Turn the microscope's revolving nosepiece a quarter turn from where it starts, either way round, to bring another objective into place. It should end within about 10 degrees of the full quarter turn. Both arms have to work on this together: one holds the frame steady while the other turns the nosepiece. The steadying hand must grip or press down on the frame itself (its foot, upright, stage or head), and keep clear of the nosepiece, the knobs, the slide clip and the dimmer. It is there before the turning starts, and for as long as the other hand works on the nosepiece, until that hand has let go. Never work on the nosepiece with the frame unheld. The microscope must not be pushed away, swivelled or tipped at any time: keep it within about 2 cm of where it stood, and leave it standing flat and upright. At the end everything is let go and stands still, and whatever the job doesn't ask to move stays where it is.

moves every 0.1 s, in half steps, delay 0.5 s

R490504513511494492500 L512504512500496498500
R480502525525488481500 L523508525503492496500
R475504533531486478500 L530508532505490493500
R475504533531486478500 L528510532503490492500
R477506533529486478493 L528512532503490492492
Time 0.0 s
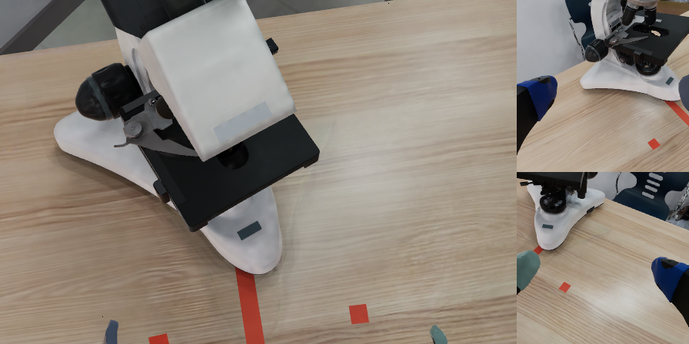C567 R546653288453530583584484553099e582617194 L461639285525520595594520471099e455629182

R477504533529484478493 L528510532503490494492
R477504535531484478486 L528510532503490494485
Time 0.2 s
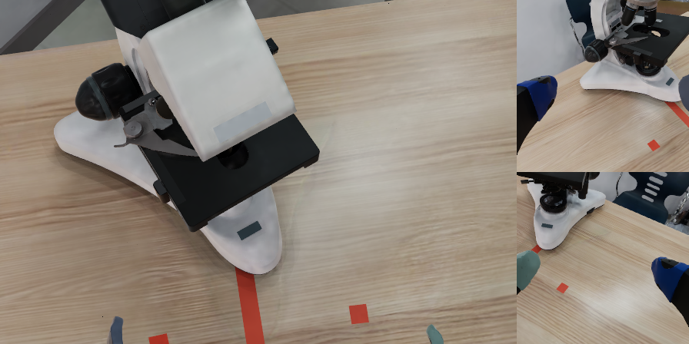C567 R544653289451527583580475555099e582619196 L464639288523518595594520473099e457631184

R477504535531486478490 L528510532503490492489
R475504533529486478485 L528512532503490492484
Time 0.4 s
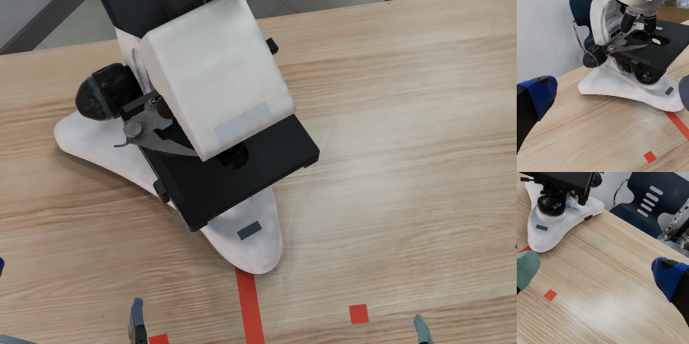C567 R542654292449522583575463555099e582621199 L467640291520517596596518477099e460633186

R475504533529486478490 L528512530503490494489e508512529
R475504533531484478485 L530512531503490494484e502510531
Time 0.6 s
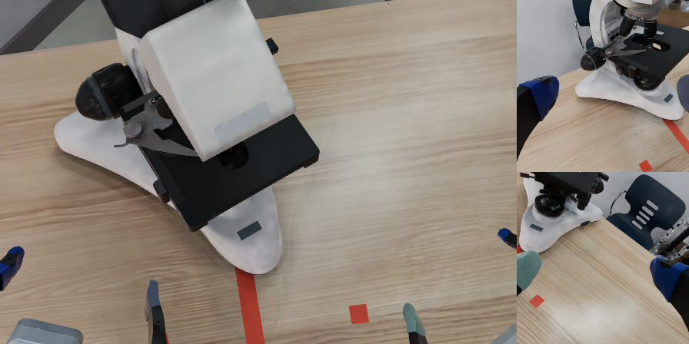C567 R539655295446518582568452555093e581624203 L469641294517515597597516480093e463635189

R475504533531484480490 L532512531503492494489
R475504533529486480485 L528512532503490494484
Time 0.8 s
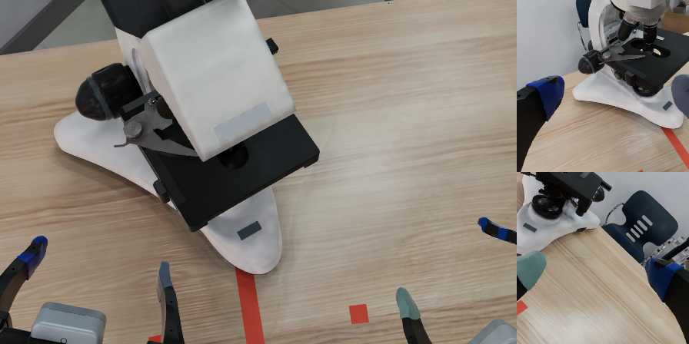C567 R537656298443514581561441553084e581626207 L472642297514514598598514484083e466637192

R475506533529486480490 L530512532503490494489
R473504533531486480485 L530512532503490494484e498508540
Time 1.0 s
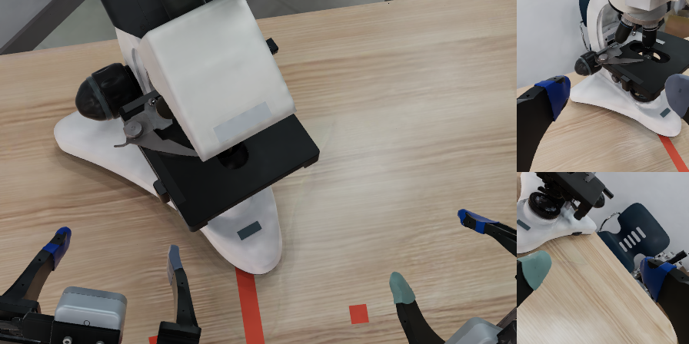C567 R534657302439510578551429548072e580628213 L476643301509513599599511489070e468638195

R473506533531486478490 L530512532503490494488e490508541
R473504533529484478487 L532510533505494497486
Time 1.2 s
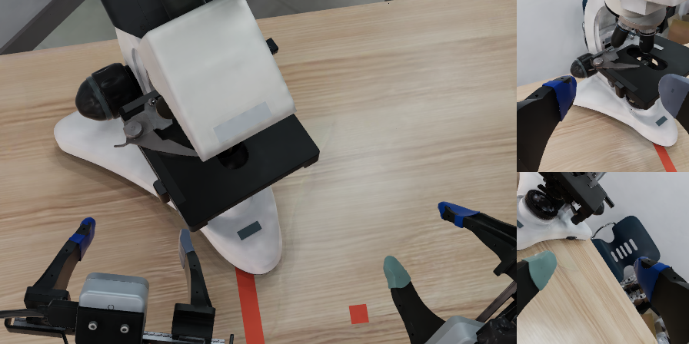C567 R532658304436507576544422545065e579630216 L478644303507512599599511492062e469639197

R473504533529484478492 L530514532503492494491
R483500522518492488500 L520508519501494496495
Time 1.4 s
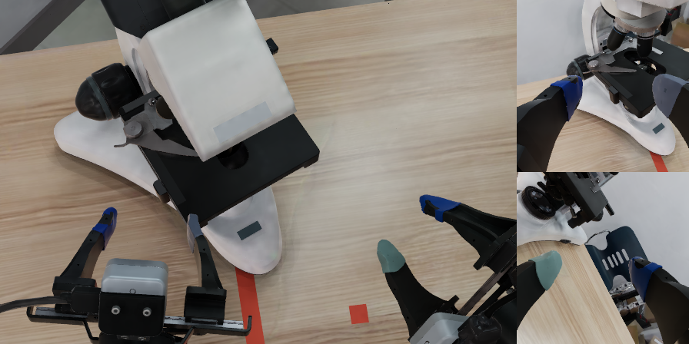C567 R530659307432505573536415539056e578631221 L481645306504511599600509495052e472640201

R483500518516492490500 L516506516500496498500e488502529
R483502518520490487500 L514508518502494498500e485502534
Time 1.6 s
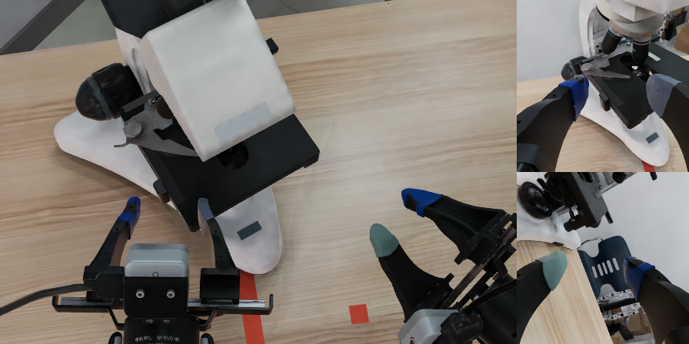C567 R527660310429503570527409531047e576632225 L484646309500509600600506500042e472641204

R483500520520490489500 L517508521502496500500
R488498512511494493500 L508508511
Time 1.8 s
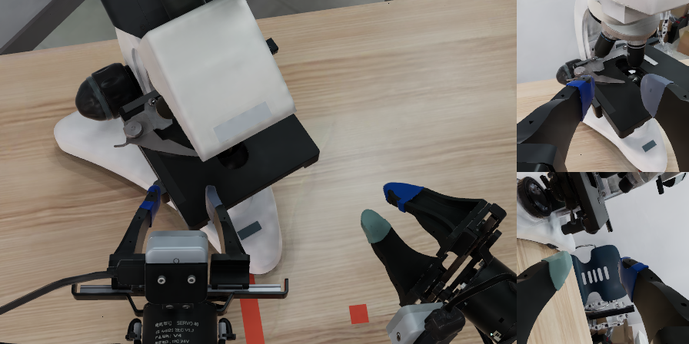C567 R525661313425502566518404523039e574633230 L486647312497509600600504502034e474641208

R489500508509494493500 L508504511500496498500
R489500508511494493500 L508502511502496498500e497500520
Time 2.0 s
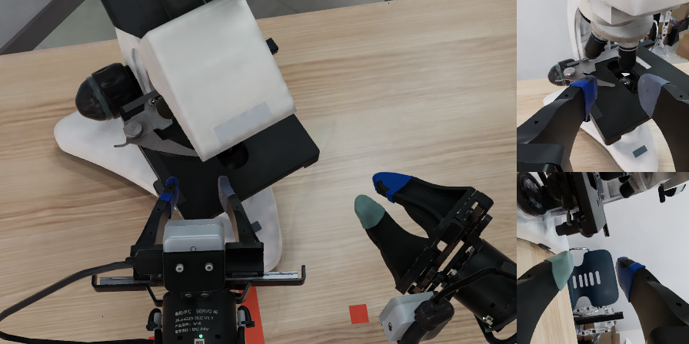C567 R523661314424502565514403519039e573633233 L488647314495509600600502505033e474641211

R488498510511494493500 L510502512502496498500e495500522
R488498510511494492500 L510502512
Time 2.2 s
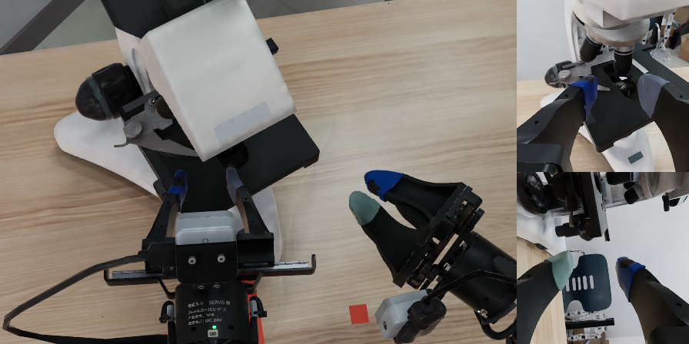C567 R522662316422501563509401512039e572633236 L490649316494508600600503506033e474641213

R488500510513494492500 L507506511500496498500
R488498510511494493500 L507506511
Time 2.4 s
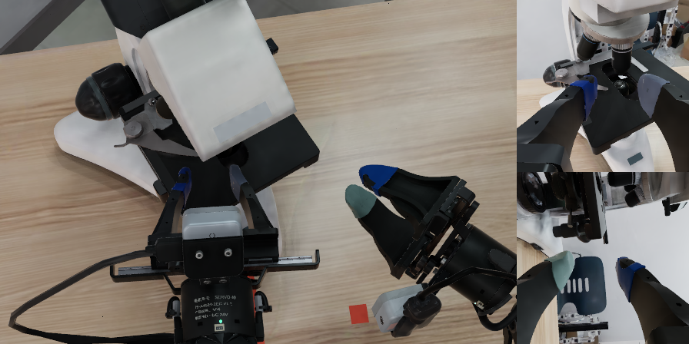C567 R521662317421501561507401511039e571633238 L490649317493508599600502507033e474641215

R491498505507496497500 L505502507
R494496501e488504500 L497502504
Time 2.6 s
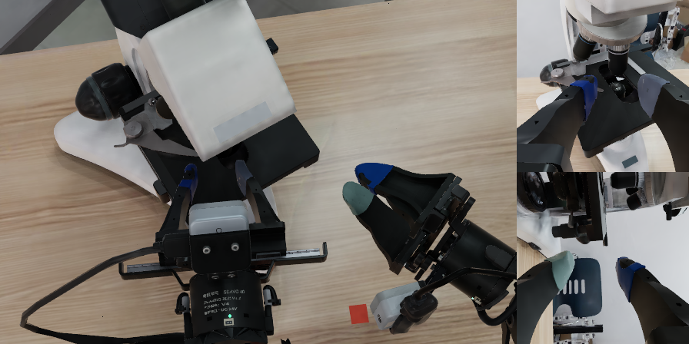C567 R520662318420501560503400506039e570633240 L493649318492507599600501508033e475641217

R494498499e490504499 L496500501
R499494504
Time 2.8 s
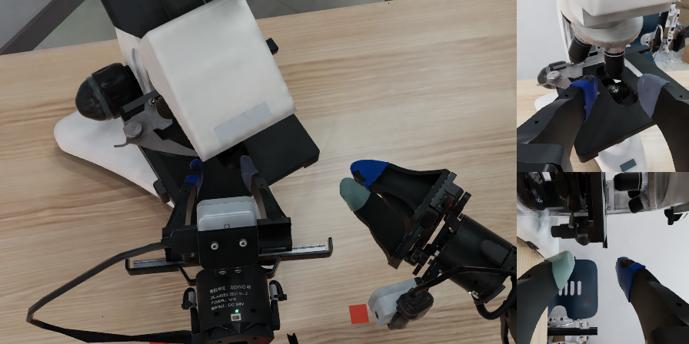C567 R520663319419501559501400503039e569632241 L493649319491507599600501509033e475641218

hold
hold
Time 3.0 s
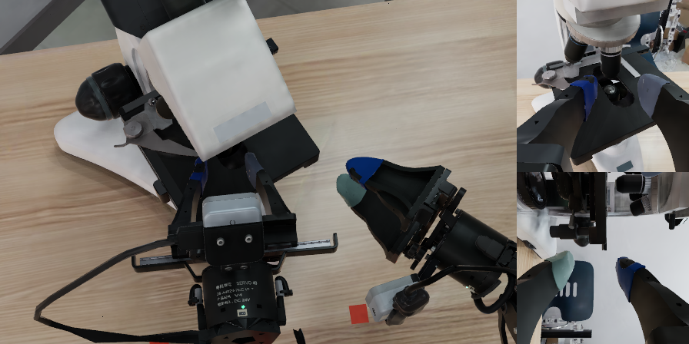C567 R519663320419501558500400501039e568632242 L494650319491507599600500509033e476641219

hold
hold
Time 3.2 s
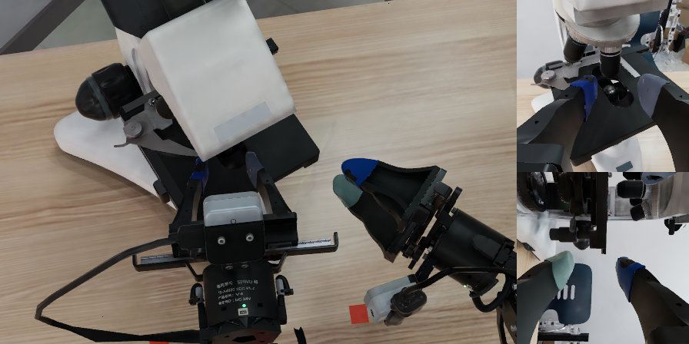C567 R518662319418501557499400500039e567633243 L494650319491507599600500509033e476641219

hold
hold
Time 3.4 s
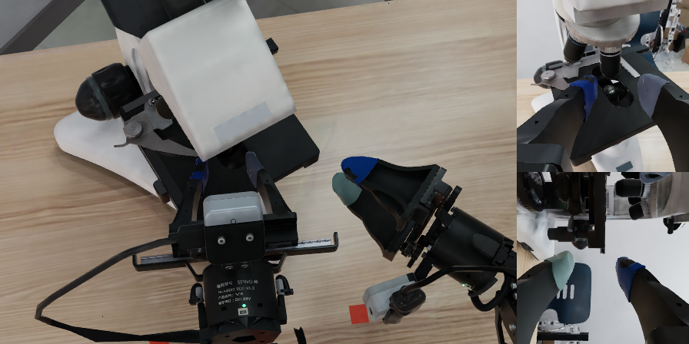C567 R518663319418501557499400500039e567633243 L494650319491507599600500509033e476641219

R481498507 L498504502500498500500
R463498517 L496506501
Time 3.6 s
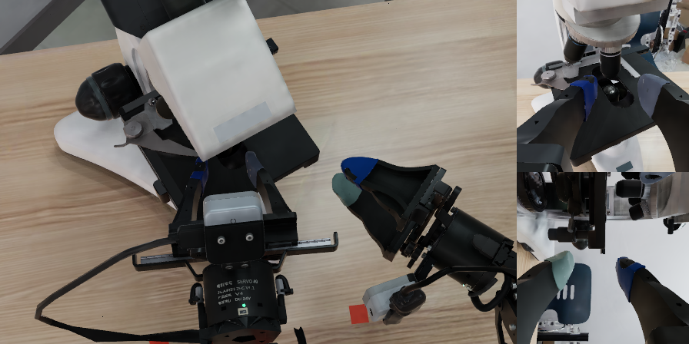C567 R518663319418501557499400500039e567633243 L494649319491507599600500509033e476641219

R454494524 L495504505
R456498526 L497502508
R469500520 L498500512
R478500515 L498502514
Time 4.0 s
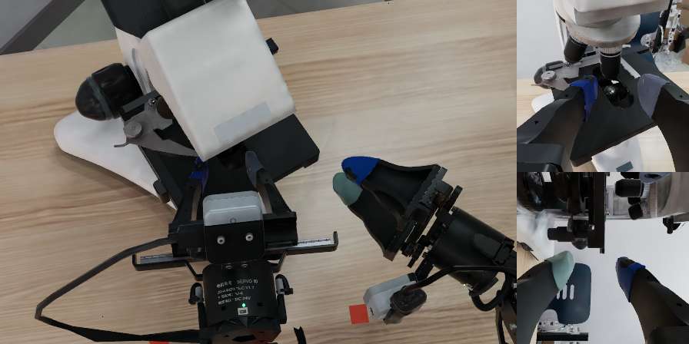C567 R518663320418501557499400500039e566633243 L493650319490507599600500510033e476641219

R491500509500500500461 L499500510e492498515
R495500503500500500461 Le491500509
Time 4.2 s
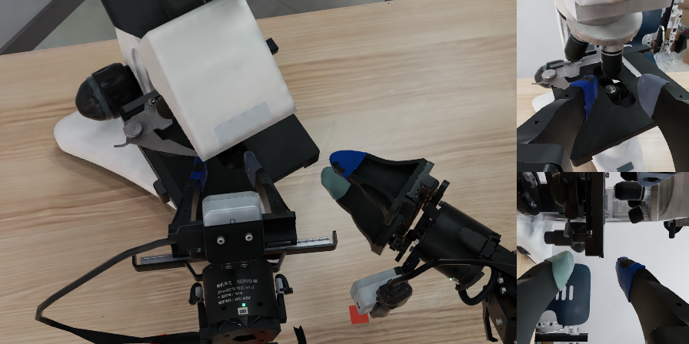C567 R513662322418500557500400500039e564633245 L493650320490507599599500510033e476641219

R498500500500500500475 L504498501
R498498500500500500483
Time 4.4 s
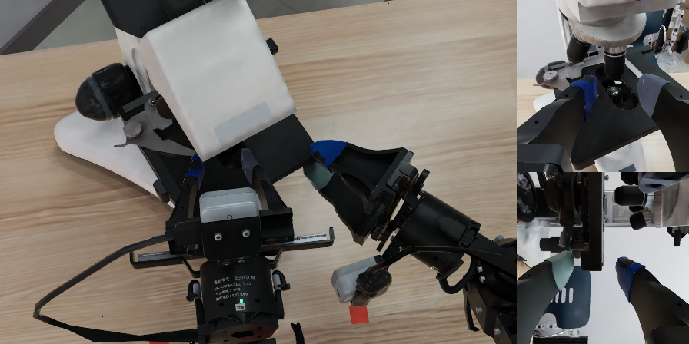C567 R510662324418500557500400501039e561632248 L492650321489507599599501511033e476641220

R498498500500500500483
R498500500500500500483
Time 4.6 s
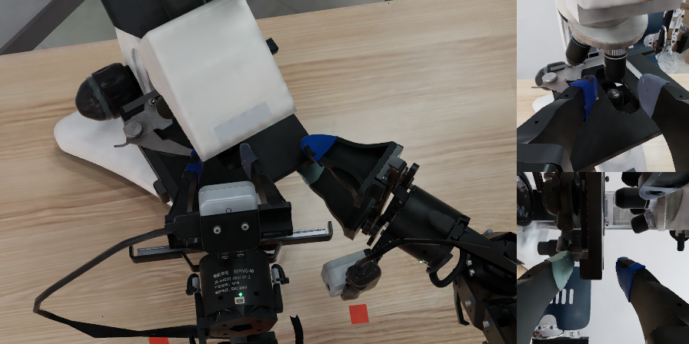C567 R509662325418501557500400501025e560632249 L492650322489507599599499511033e476640221

L500504512
L499504524
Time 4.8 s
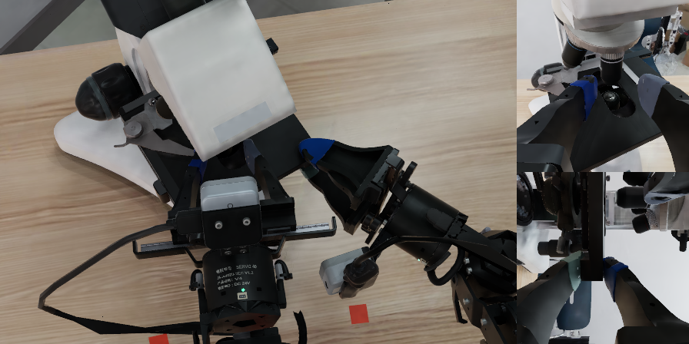C567 R509662325418501557500400501017e560632249 L493650322489507599599499511033e476640222

L497502520
L497500518
L502500516
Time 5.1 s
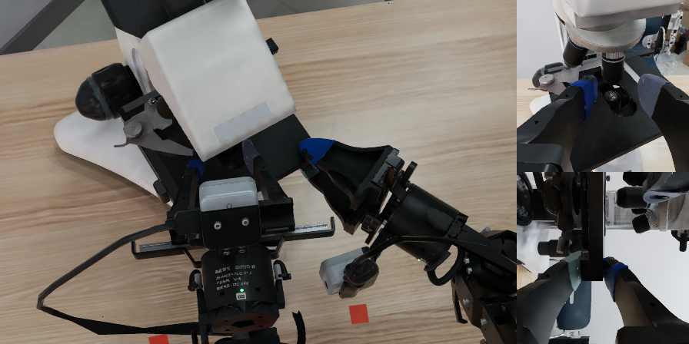C567 R509662325418501557500400501017e560632249 L493650322489507599599499511033e476640222

L499500518
L500500516e493494521
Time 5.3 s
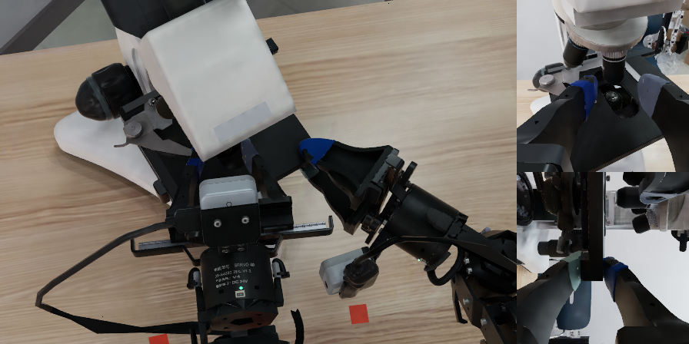C567 R509662325418501557499400501017e560632249 L492651324490507599599501510033e475640224

L501500510e492496517
L505496511
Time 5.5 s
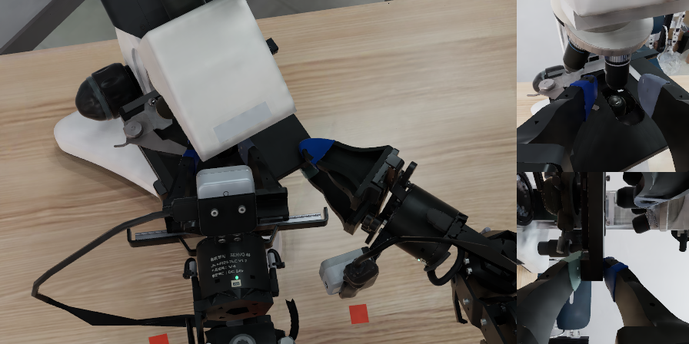C567 R509662325418501557499400501017e560632249 L492651326489507599599501511033e475640225

Re488504496 L496502514
Re488504496 L496502512
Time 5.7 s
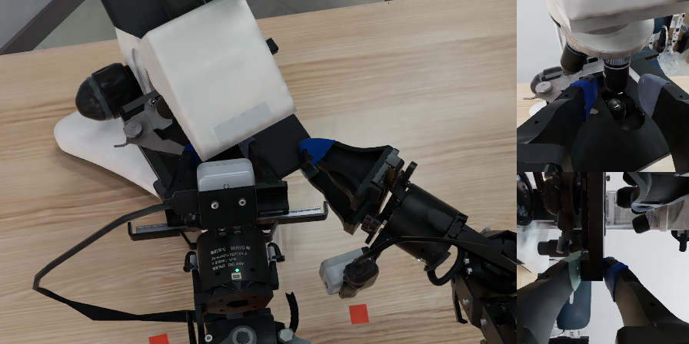C567 R509662325418501557499400501017e560632249 L492651327489507599599501510033e476639227

L499498506500498500467
L500500502500498498467
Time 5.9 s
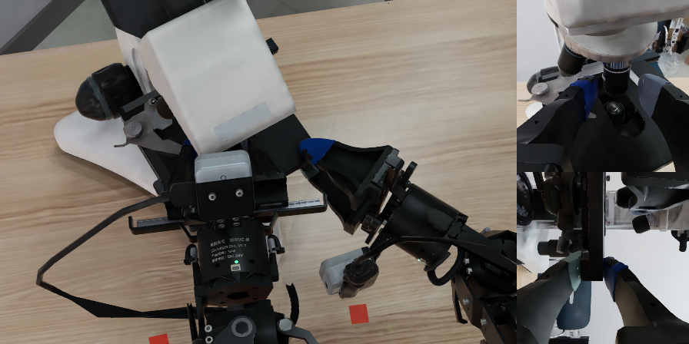C567 R509662325418501557499400501017e560632249 L493651329490507599600499510033e475639228

L502500500500500498479
L502500500500500500479
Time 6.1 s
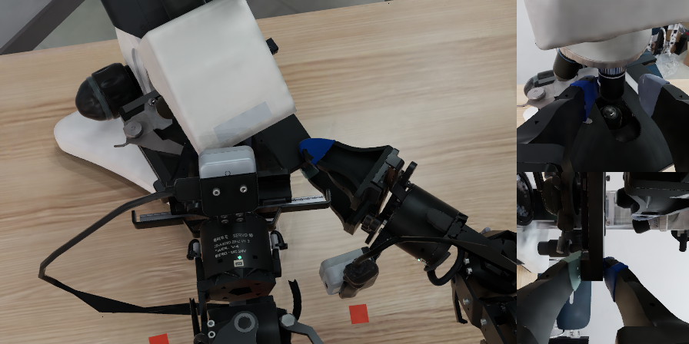C567 R509662325418501557499400500017e559632249 L492651330490507599599500510033e475639230

L502500500500500500479
hold
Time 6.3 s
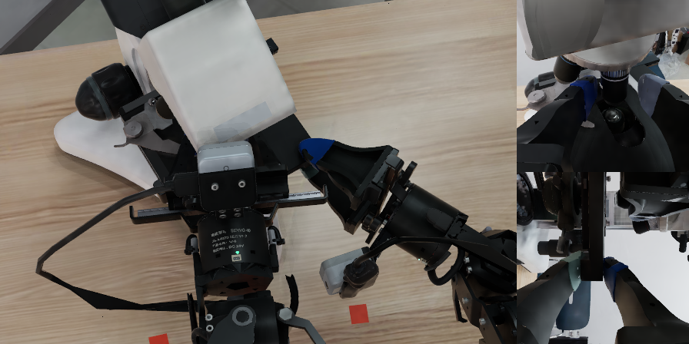C567 R509662325418501557499400500017e559632249 L491651330489507599599501511022e475638230

hold
hold
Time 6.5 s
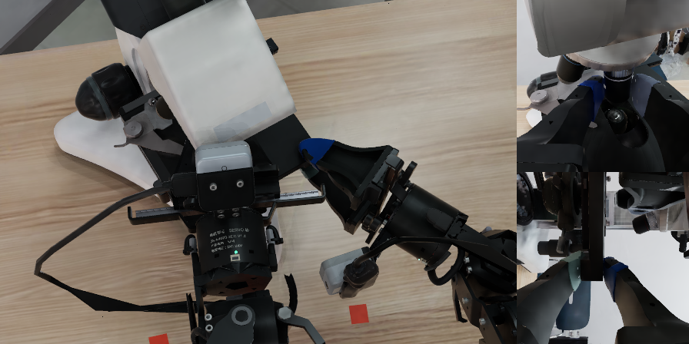C567 R509662325418501557499400500017e559633249 L491651330489506599599501511022e475638230

hold
L498500500497514504490
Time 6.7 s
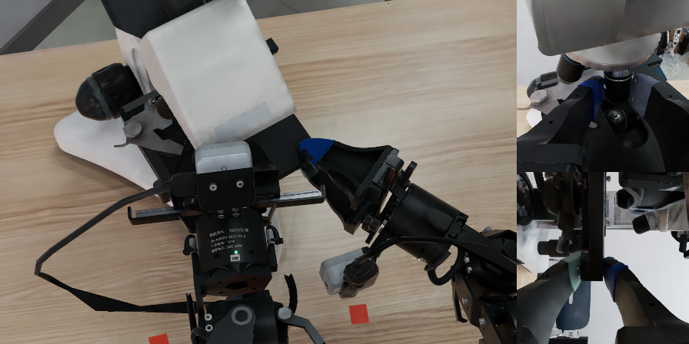C567 R509662325418501557499400500017e559633248 L491651330489506599599501511022e475638230

L494500497495528507490
L497498495494538511490
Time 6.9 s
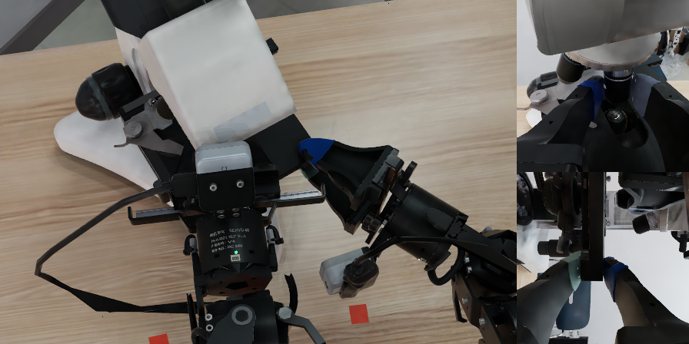C567 R509662325418501557499400500017e559633248 L491651330488506599599501512022e475638230

L496496497494538511490
L496496497494538511490
L496496497494536511490e436484507
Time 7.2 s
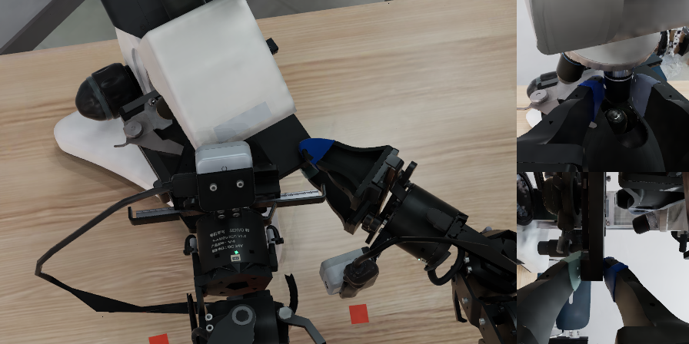C567 R509662325418501557499400500017e559633248 L491651330490507599599500510022e473639230

L496496497494536511490e440480512
L496498497492536511490
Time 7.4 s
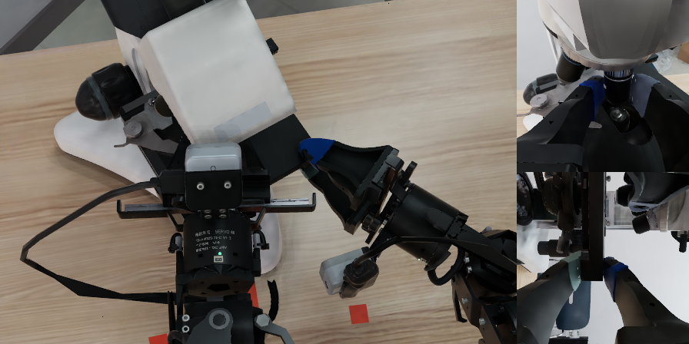C567 R509662325418501557499400500017e559633248 L491651330503509600600504497022e468639229

L498498500495522507490
L500498500499508504490
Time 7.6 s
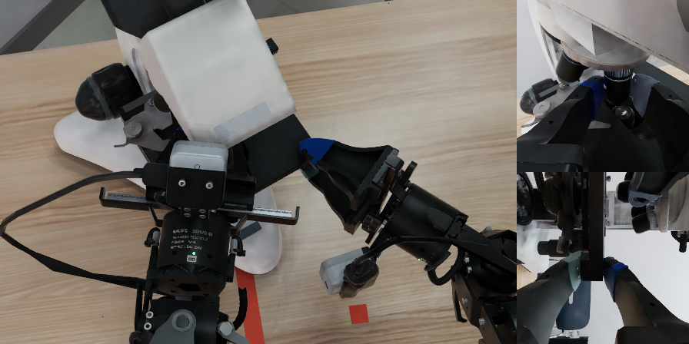C567 R509662325418501557499400500017e559633248 L490651329515511598598508484022e462638229

hold
hold
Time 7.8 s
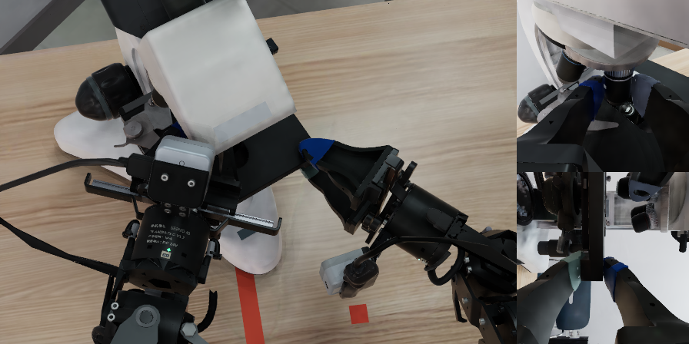C567 R509662325418501557499400500017e559633248 L489651329527514595595511472022e456636230

L500502500500500502514
L500500500500500502512
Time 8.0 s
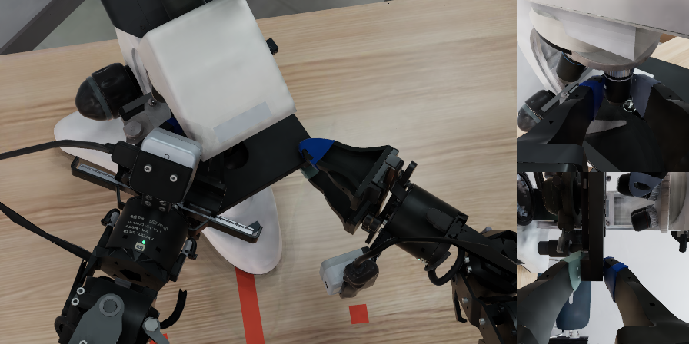C567 R509662325418501557499400500017e559633248 L489651329535517592592513462022e453635230

L500500498500500500509
hold
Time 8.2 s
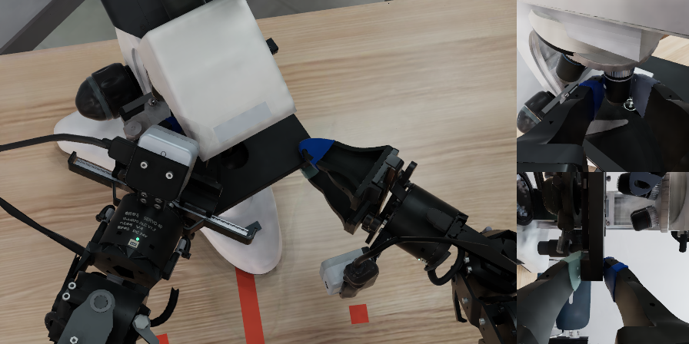C567 R509662325418501557499400500017e559633248 L489651329535517592592513462022e452635231

hold
hold
L498502500502484500500
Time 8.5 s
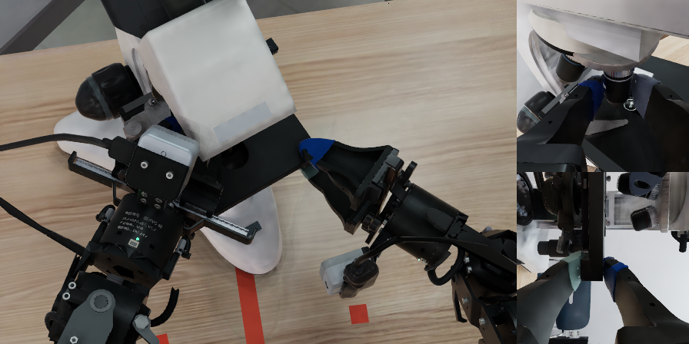C567 R509662325418501557499400500017e559633248 L489651329536517592592513462032e452635231

L498500502506468503500
L504502499506462501500
